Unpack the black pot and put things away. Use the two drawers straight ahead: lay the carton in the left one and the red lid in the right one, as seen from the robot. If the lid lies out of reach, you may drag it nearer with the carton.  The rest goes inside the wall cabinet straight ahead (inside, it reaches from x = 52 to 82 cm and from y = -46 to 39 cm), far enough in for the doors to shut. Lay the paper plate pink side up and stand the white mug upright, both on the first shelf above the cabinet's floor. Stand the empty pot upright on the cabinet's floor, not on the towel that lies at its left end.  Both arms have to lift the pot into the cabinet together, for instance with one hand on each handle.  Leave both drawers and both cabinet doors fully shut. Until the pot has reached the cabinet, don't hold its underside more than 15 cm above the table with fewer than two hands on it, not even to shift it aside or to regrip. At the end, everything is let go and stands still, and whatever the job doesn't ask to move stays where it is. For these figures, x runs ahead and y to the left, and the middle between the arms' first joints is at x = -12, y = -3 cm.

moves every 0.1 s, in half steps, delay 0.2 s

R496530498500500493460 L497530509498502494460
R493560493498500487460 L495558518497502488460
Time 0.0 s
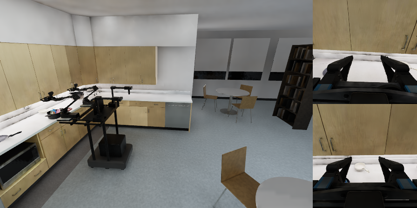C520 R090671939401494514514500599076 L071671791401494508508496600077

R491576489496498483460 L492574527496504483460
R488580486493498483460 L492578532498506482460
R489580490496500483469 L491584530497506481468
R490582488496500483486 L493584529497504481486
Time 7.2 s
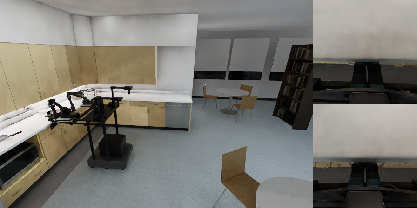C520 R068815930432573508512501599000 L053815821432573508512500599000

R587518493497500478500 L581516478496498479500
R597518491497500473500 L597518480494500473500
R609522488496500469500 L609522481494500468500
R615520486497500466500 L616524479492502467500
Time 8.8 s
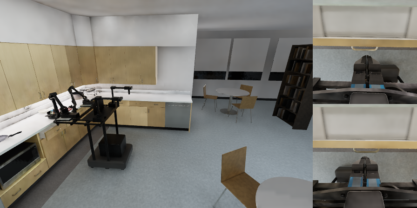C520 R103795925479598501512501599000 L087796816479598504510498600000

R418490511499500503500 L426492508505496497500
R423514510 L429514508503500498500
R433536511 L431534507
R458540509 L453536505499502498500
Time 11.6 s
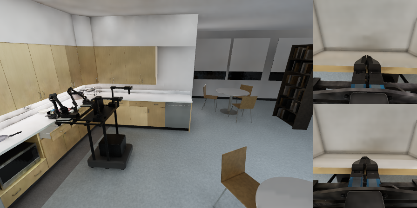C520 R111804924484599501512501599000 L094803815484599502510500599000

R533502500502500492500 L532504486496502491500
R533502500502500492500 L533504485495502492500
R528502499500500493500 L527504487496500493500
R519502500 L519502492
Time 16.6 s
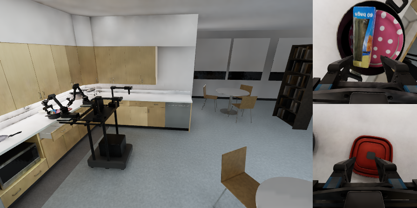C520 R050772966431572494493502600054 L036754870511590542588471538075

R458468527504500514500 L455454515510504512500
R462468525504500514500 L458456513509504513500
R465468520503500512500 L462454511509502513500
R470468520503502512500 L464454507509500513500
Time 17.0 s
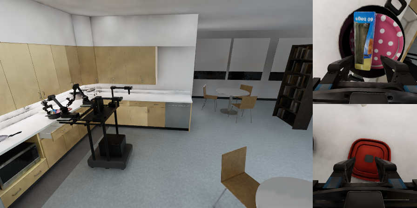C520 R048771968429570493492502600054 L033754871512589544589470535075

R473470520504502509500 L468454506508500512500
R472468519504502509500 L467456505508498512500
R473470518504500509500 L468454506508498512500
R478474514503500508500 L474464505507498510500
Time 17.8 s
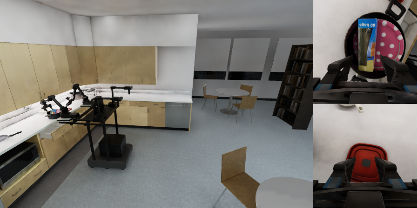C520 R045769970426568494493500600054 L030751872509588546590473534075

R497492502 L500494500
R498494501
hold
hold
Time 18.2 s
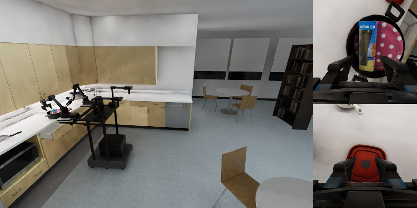C520 R044768970426567495493500600054 L029749872508588546590474534075

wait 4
R472506497501500497500 L501516516506500498500
R441512498501500494500 L499530532513498498500
R429520494502498492500 L498538537515498497500
R428532485500496488500 L501556542515500497500
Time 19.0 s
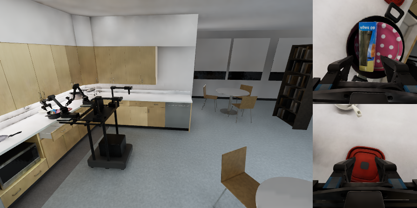C520 R041766972425566496495500600054 L028748873507587548590474534075

R426534489501498487500 L503562548517500496500
R445530493503498491500 L506552542512502497500
R450528492504496492500 L508552538508502497500
R446530495502498492500 L510554537
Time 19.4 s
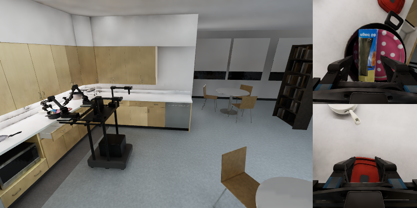C520 R028768971428569496495501600054 L027754879506582557590470533075

R442528495501498490500 L511562538
R443528494503496491500 L514562539
R462522494506494494500 L513546527
R483520497507496496500 L510530515
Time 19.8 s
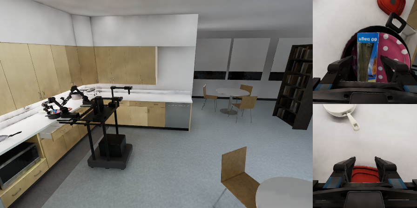C520 R019770971431572496496502600054 L027760885506581559590470532075

R496542498 L506522506
R503566498 L505520504
R502582496 L504522502
R503584498 L504516502
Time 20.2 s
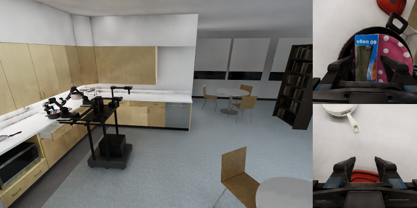C520 R015773971432573496494500600054 L028763887507581559590470532075

R502558499 L504510502
R501534497 L504502502
R524518501
R553520501502504499500 L504502502
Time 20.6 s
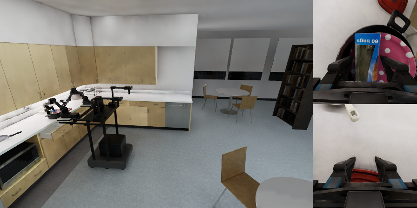C520 R016783970432573496494500600054 L029765887507581558590469532075

R580520505499508498500
R587508512497512499500
R565510512496512498500
R558508512496512498500
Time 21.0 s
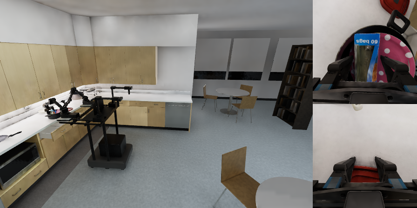C520 R024785970432573497493498600054 L029765887507581559590469532075

R558506508497508499500
R558508505497506499500
R544508505498506497500
R538508504
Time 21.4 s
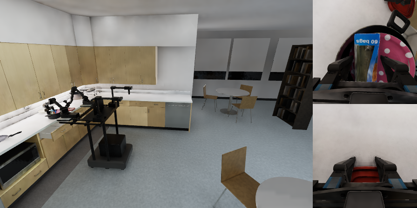C520 R034786971432573499497499600054 L029765887507581559590469532075

R537508502
R536510500
R534510501499504498500
R530510502
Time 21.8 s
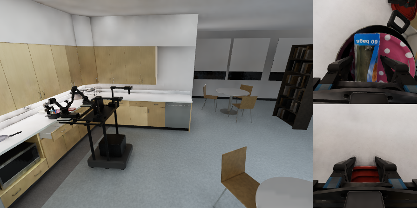C520 R039786972432573500499499600054 L029765887507581559590469532075

R530510502
R530510502
R532512501
R526510500
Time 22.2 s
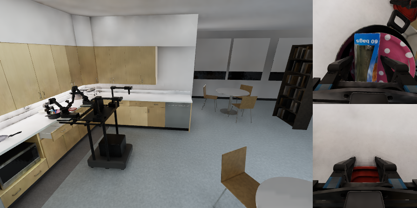C520 R042786972431573501500499600054 L029765887507581559590469532075

R521512498
R517510501
R514512500
R514512500
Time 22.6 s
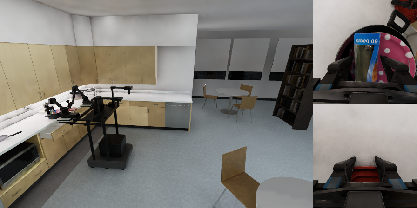C520 R044786972431572501500500600054 L029765887507581558590469532075

R513510498
R513510498
R512510500
R507508500
R507508500
R509510499
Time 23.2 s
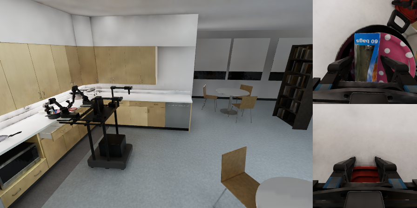C520 R045786972431573501500500600054 L029765887507581558590469532075

R506508498
R504508499
R506510498
R504508499
R506508498
R506508501
R504508499
R502472499498502497500
R501436502496504498500
R514430500486510504500
R521432503476516514500
R535452503468520516500
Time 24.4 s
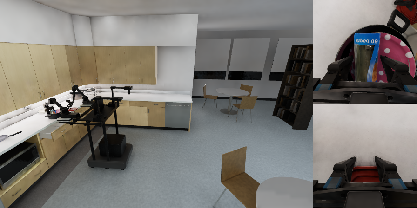C520 R047783972434575500503503600054 L029765887507581558590469532075

R538460504465522516500
R539462501465520516500
R539464501465520516500
R539466501466520518500
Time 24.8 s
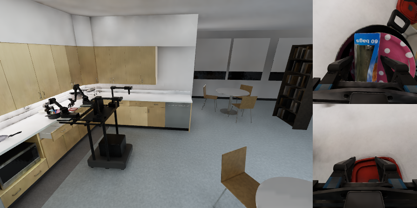C520 R055777972429571495516523596054 L029765887507581558590469532075

R542466501466522518500
R542468501463522517500
R540466502463522517500
R540468502465522516500
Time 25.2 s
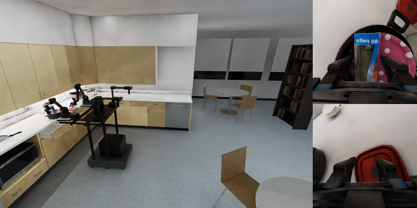C520 R064774972423564491527545585054 L029765887507581558590469532075

R542470501465520516500
R543476500465520516500
R546482501465520516500
R548494500467522515500
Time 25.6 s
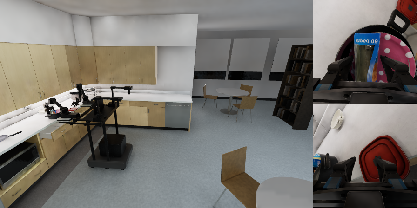C520 R073770972417555489534565568054 L029765887507581558590469532075

R550506496463522513500
R552514495461520514500
R552518495461520514500
R552520495463522513500
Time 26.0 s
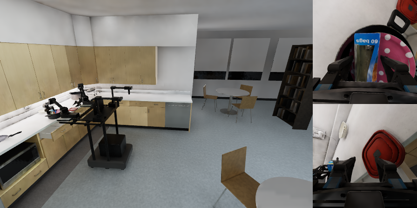C520 R081769973412546491537580547054 L029765887507581558590469532075

R552520495463522513500
R553522494460520512500
R553520494461520514500
R543540493467518512500
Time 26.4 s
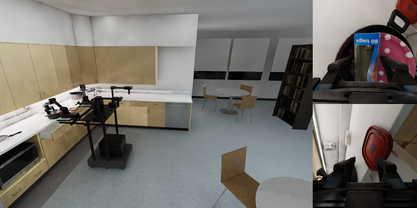C520 R090771974408538495536591523054 L029765887507581558590469532075

R532562491472514509500
R496560491484506505500
R468544495495502503500
R455532494
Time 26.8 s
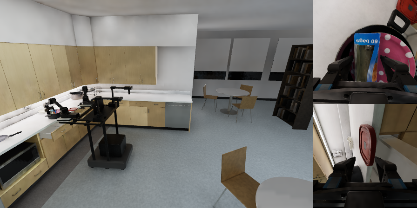C520 R097778973405532499532595501054 L029765887507581558590469532075

R465520490
R471514493
R472512497
R472512494
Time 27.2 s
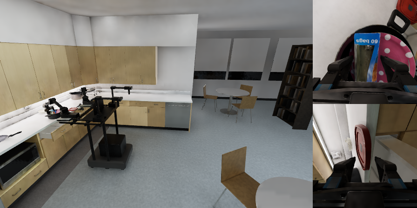C520 R092783973405532499532595499054 L029765887507581558590469532075

R474510493
R477508494
R478508493
R477508491
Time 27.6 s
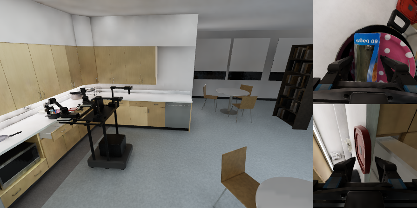C520 R089785973405532500532595499054 L029765887507581558590469532075

R477508494
R483508492
R488506493
R493504493
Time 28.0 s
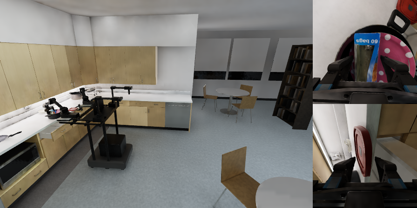C520 R086786973405532500532595499054 L029765887507581558590469532075

R494502494
R496504493
R496502493
R496502493
R497502495
hold
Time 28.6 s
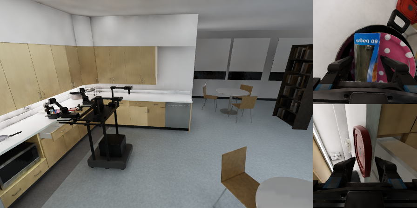C520 R085786973405532499532595499054 L029765887507581558590469532075

hold
hold
hold
R504500502500498500460 L500498500500500500460
R505500504500498500460 L501498502500500500460
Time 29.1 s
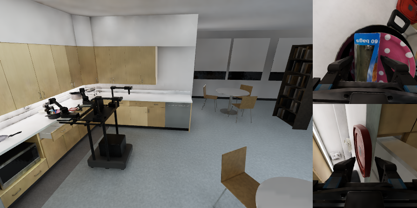C520 R085786972405532499532595499054 L029765887507581558590469532075

R505500504500500500460 L500498500500500500460
R504502507500502500476 L499502498500500500460
R504504507499502498476 L497500499500500500460
R506504506501502497476 L497500499500500500460
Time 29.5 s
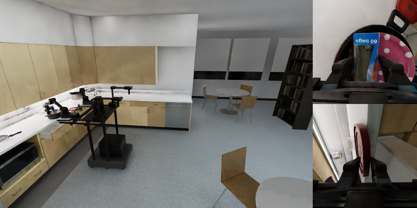C520 R085786972405530497530595500025 L029765887508581559589468532062

R505506504 L499474496499502506490
R505504504 L501448494498504511490
R504502502 L509422492495510518490
R504504502 L509404492495512522460
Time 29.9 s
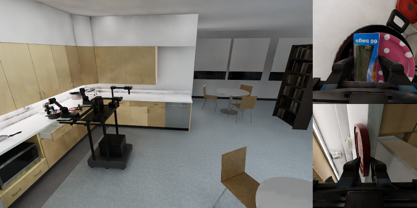C520 R085786972405530497530595500025 L030765887507581558590469531062

R504502502 L503422493498508518460
R504464502 L508420490495510522460
R503422505 L519414485493514526460
R501390504 L520396480490518533490
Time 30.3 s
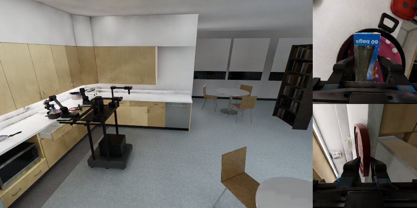C520 R085785972405530497530595500025 L032754886503584555594480526059

R500378500499500503480 L524392482491518534490
R499418496499500503484 L518428491495512522490
R497452495499498503485 L511460498498506511490
R496478493499498503485 L504488499
